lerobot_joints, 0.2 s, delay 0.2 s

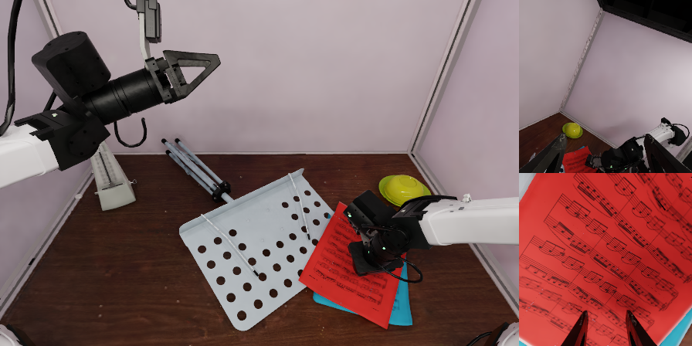R joints 39 86 44 -31 10 29, 247 -244 42, 32 3 -95, 14 -99 2, 35. L joints -34 83 79 19 33 -34, 321 80 490, 37 -90 22, -87 -25 42, 75. Camera -163 0 661, 77 0 -63, 0 -100 0
{"right_j1.pos": 38.8, "right_j2.pos": 86.4, "right_j3.pos": 44.0, "right_j4.pos": -31.4, "right_j5.pos": 9.8, "right_j6.pos": 28.5, "right_grip.pos": 37, "left_j1.pos": -33.7, "left_j2.pos": 82.6, "left_j3.pos": 78.9, "left_j4.pos": 19.1, "left_j5.pos": 33.3, "left_j6.pos": -33.6, "left_grip.pos": 80}

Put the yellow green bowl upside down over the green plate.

{"right_j1.pos": 27.6, "right_j2.pos": 75.5, "right_j3.pos": 54.3, "right_j4.pos": -46.5, "right_j5.pos": 7.8, "right_j6.pos": 17.6, "right_grip.pos": 80, "left_j1.pos": -33.7, "left_j2.pos": 82.6, "left_j3.pos": 78.9, "left_j4.pos": 19.1, "left_j5.pos": 33.3, "left_j6.pos": -33.6, "left_grip.pos": 80}
